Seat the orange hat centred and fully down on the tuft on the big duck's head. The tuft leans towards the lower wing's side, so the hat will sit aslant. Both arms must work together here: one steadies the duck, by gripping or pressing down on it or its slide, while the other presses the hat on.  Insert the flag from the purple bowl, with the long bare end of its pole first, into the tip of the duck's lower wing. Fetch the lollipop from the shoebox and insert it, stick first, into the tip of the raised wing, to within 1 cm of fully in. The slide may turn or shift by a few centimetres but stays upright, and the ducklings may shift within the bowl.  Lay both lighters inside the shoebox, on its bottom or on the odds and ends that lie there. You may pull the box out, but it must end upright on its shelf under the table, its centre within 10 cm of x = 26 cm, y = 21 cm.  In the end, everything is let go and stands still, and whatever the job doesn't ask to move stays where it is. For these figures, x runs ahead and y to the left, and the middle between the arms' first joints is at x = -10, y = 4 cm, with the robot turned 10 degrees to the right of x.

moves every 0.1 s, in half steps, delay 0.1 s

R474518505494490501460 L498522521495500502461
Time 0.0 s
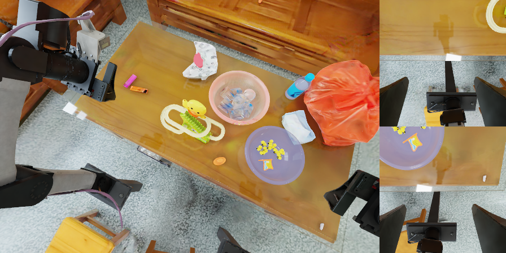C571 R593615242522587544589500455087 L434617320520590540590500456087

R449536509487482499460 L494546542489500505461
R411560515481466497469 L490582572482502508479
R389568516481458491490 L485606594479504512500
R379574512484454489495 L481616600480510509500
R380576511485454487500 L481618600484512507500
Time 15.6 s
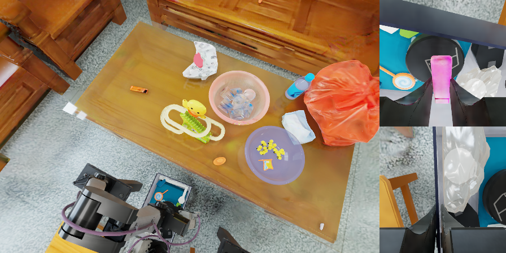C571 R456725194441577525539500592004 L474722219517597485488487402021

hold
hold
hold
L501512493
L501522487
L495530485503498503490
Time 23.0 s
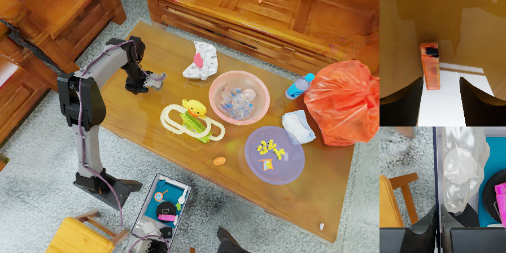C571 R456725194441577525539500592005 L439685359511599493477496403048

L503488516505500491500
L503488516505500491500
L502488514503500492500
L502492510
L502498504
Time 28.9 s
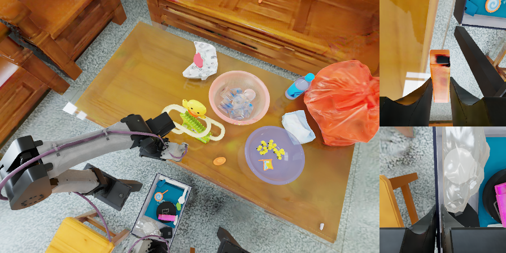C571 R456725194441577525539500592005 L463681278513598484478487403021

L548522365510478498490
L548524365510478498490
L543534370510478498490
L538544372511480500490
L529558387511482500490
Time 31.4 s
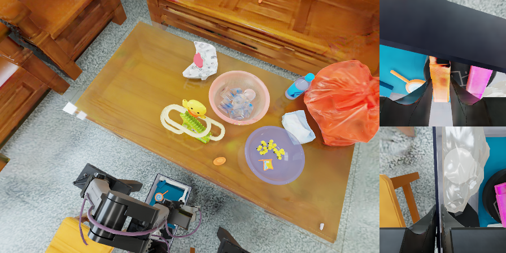C571 R456725193441577524539501592005 L473733226510599496490497401021

L515490494499502494490
L515490494498502495490
L515490494
L511492495
L509494496
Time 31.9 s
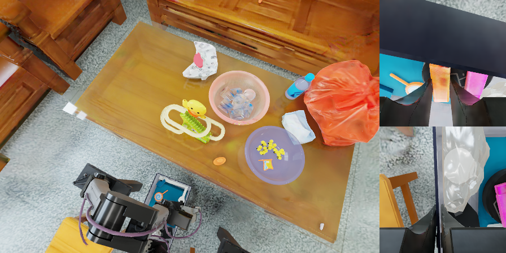C571 R456725194441577525538500592005 L473733226511599497489498401021

L505496498
L504498498
hold
R498498496
R498498496 L502498499498500501514
R498498496 L502498499498500501513
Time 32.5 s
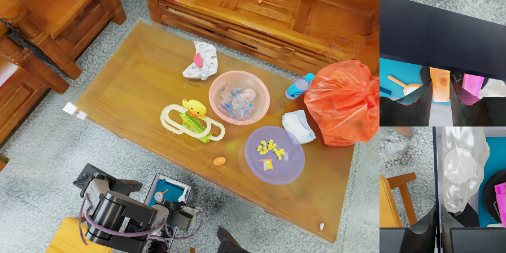C571 R456725194441577526538499592005 L474732226512599496489498401021

R498498496 L502500499500500500511
R498498496
R498498496
R498498496
R498498496 L499472503
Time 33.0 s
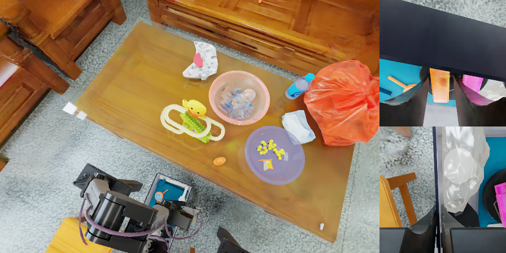C571 R456725194441577526539499592005 L475732225513599496489497401033

R498498496 L502446504
L506426513499518498500
L507426521497538497500
L498456531497564499500
L491482539498580501500
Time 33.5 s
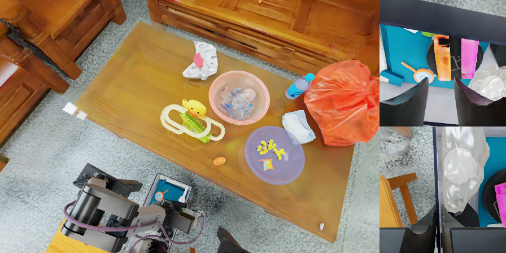C571 R456725194441577526539499592005 L477720226514599494478497402033

L478500545500594504500
L470504546499600507500
L470504546498602505500
L473504543497604503500
L474504540497604503500
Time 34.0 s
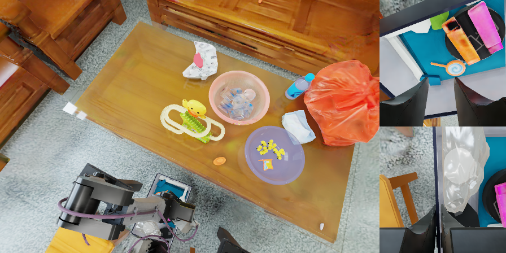C571 R456725194441577525539500592005 L477717233510599488435497424033

L474504540495606504500
L472508536495606504500
L472508532495606502500
L469514518495604502488
L465520509493604505488
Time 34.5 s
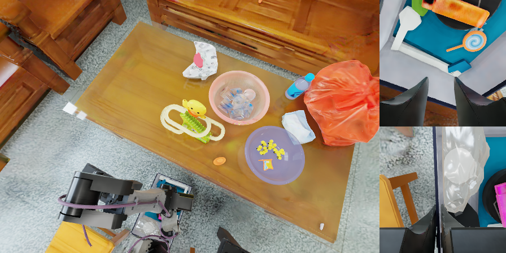C571 R456725194441577525539500592005 L475717241500599485403497478033

L459528501493604505493
L452534495494602507500
L446552487495588509500
L445568485498574510500
L444572483499550513500
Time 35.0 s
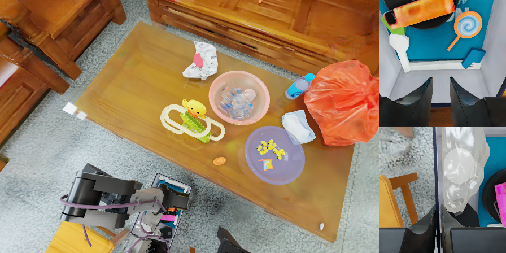C571 R456725194441577525539500592005 L472721241493599486409500542022

L445566489500528515500
L455546496501514513500
L457530501501506513500
L458520503501504513500
L460520504501502513500
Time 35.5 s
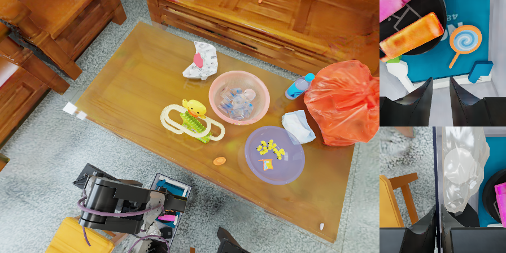C571 R456725194441577525539500592005 L470728239490599487417500556022

L458520503501502513500
L459520505501502513500
L466514502500502511500
L482506499
L492502497
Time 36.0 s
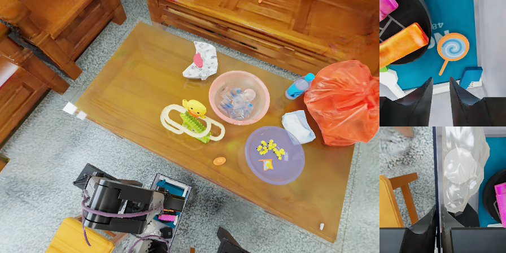C571 R456725194441577525539500592005 L466730240486598488418496557022

L493502499
L495502498
L497500497
L499500498
hold
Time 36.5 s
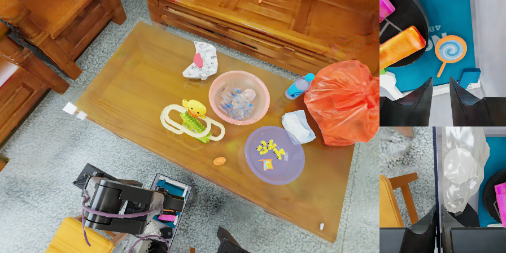C571 R456725194441577525539500592005 L465731240485598487418495557022

hold
hold
L504512505502498499500
L507522510504496498500
L507520510
L512518512503496497500
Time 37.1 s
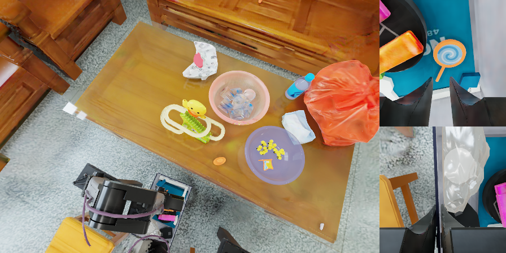C571 R456725194441577525539500592005 L465732240484598487418494557022

L516516512502496495500
L516516512503496497500
L515516513503496497500
L520516511504496494500
L520510511504496494500
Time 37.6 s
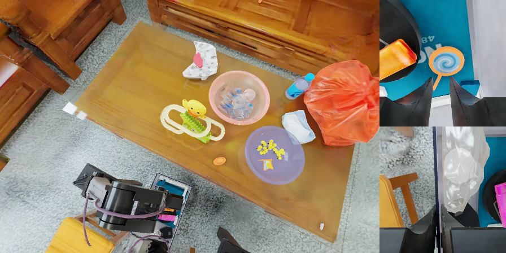C571 R456725194441577525539500592005 L464737240484598487418494557022

L519510509503496497500
L519512509503496497500
L519512509505496496500
R498498505 L517506510505496496500
R496498506 L516502511503496497500
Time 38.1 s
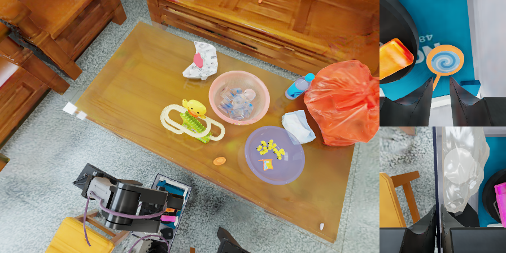C571 R457725193441577523538501592005 L464739240484598487418494557022

R497498508 L516502511505496496500
R499498507 L516502511505496496500
R497498508 L516502511503496497500
R499498507 L516502511503496497479
R499498507 L512500508503496497479
R498498505 L504500505504498498493
R497498503
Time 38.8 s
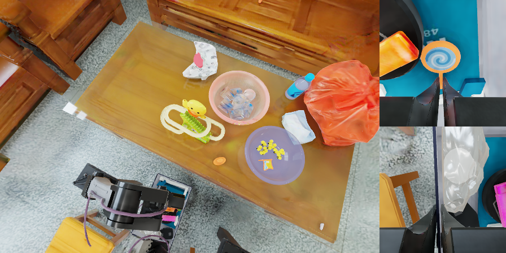C571 R457725193441577524539501592005 L466739241486598488418495556003

R497498503
hold
hold
hold
hold
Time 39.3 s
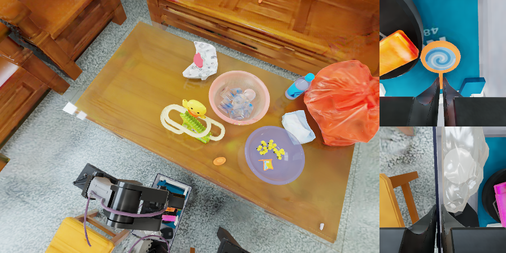C571 R457725193441577524539500592005 L466739241486598489417495556003

hold
hold
L500490500
L500478500
L504452498
L506428499
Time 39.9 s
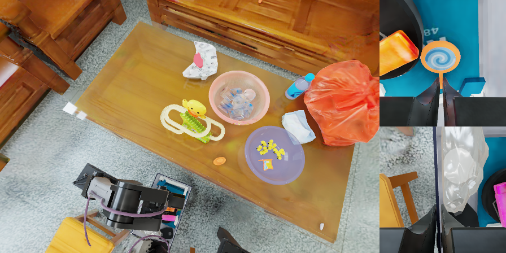C571 R457725194441577525538499592005 L466738242485598490417493556003

R498502496 L514396496498500495498
R497502488492500501496 L515376495497500493498
R497502488492498501496 L517358499493496490498
R497502488492498501496 L521348504490492487498
R501500506492500501496 L536350517481476478498
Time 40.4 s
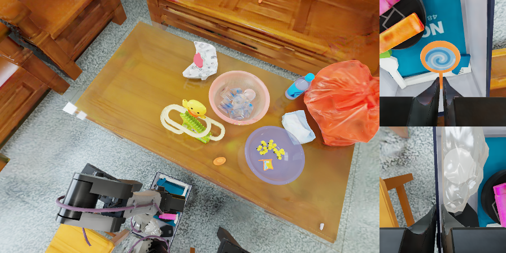C571 R457725195441576527539497592005 L465716242483598490417491555003

R503498527494502501496 L557352525472464466498
R508494568 L562360536464450457498
R516492606498504501496 L558366542459444452498
R522490628502502499496 L552372549460440448498
R522492628502498499496 L549374553461440445498
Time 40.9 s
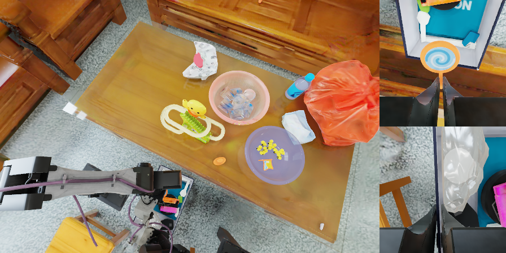C571 R458724207442577527543501590005 L474689253512596475405519525003

R516494622502494499496 L547376558462440443498
R509492620500490500496 L547376562463440442498
R507494619499488503496 L548378569466442438498
R508498621499488503496 L543378573469442439498
R502506615499488503496 L538382575471446439498
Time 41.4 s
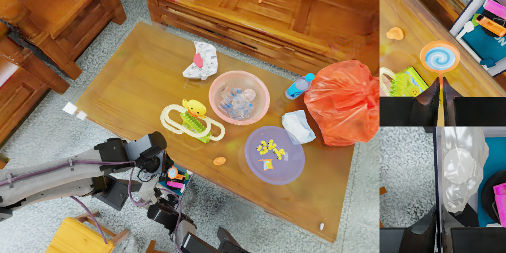C571 R463721236444577532549499587005 L484667271560577477420556478003

R497516608498488501496 L533390575470448441498
R479526592496488500496 L529400577467452445498
R465530579494488501496 L524414575464456448498
R453530562495488502496 L524420575461460447498
R449528553495488504496 L525428576460462448498
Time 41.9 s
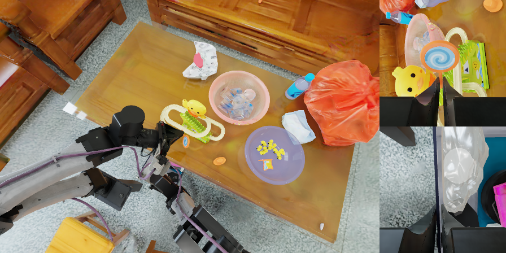C571 R462721258446577534550498586005 L494643291591542499462579452003

R459532536495490504496 L528436577455464448498
R472540525495492504496 L528438579452464447498
R485546515493494503496 L527442580453466448498
R493548510492494501496 L523442586455466448498
R497538503492494501496 L515444574463470455498
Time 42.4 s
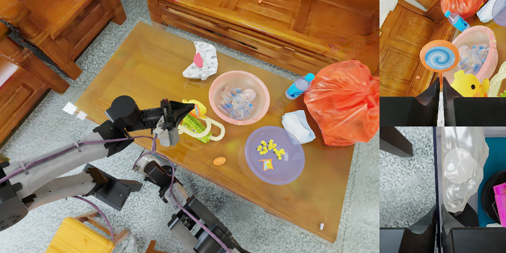C571 R454725267444576533548498588005 L504624310598498519514574435003

R496526502495494502496 L509442564472474462498
R495518502495494504496 L501454541482482475498
R491514504498494505496 L495464524489488485498
R493516503496494506496 L493472514496492491498
R493516503495494504496 L495470509501494493498
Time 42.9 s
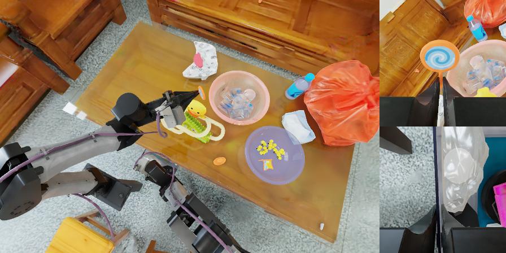C571 R455727267445577532548499588005 L507619319594486532533560427003

R494514501497494503496 L494470507502496495498
R497508497 L496470506504496494498
R497506493 L495476504502498495498
R497504493 L495484502
R498504495 L496486500
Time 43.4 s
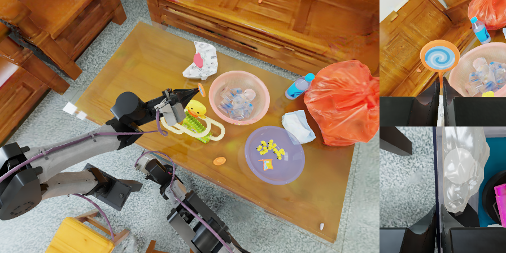C571 R454728268444577531546499589005 L507617320593485533536559428003

R498504495 L496488500
R498502495 L496490500
R498502496 L496492500
R498502496 L497494499
R498502496
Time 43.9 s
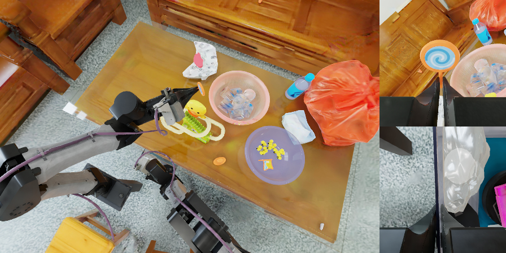C571 R454729268443577530546499589004 L506616320593483534537559428003

R498502496
R498502496
R498500496
R498500496
R500500496
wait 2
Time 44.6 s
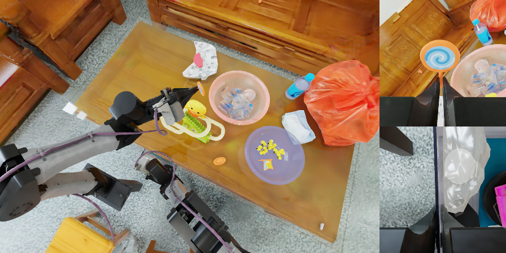C571 R454729268443577530546499589004 L506615320593483534537559428003

R501500497498502501514
R501500497498502501506 L502502499
R510502509510502493521
R528514509519502483515
R538514522534504474510
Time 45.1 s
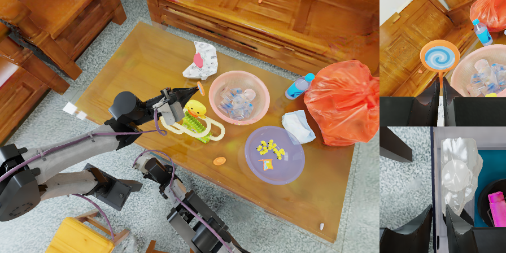C571 R452727270440574532545498589017 L506615320593483534537559428003

R552520529542506466500
R560526526540508463500
R568532525534510463500
R569528509516514458500
R573526496502520451500
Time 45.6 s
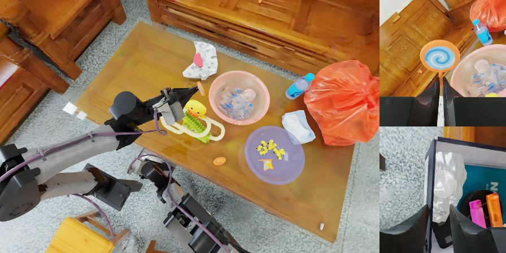C571 R450723277444567549542472586028 L506615320593483534537559428003

R564508487493524444500
R543472499494526448500
R549450487499522468500
R560438473504518485500
R587438449500514496500
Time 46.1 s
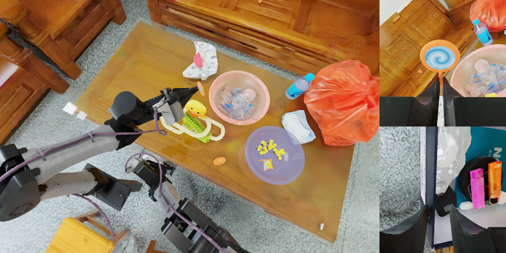C571 R460723273470584546539467586028 L506615320593483534537559428003

R605446432494510501500
R613444420485506505500
R616438416476506510500
R605414425475506518500
R594400426477504523500
